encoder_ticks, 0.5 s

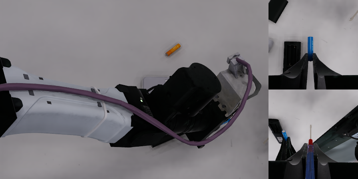R joints -5 74 58 -78 -6 58, 166 -272 125, -7 11 -99, -89 -45 1, 13. L joints -69 109 64 10 -3 -2, 192 -156 66, 35 -74 -58, -91 -42 -1, 10. Camera -124 7 696, 53 -1 -85, -2 -100 0
1996,2894,2707,1159,1977,2713,13,1261,3288,2777,2163,2013,2030,10

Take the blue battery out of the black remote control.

1996,2894,2707,1159,1977,2713,0,1179,3346,2676,2446,1928,1988,2
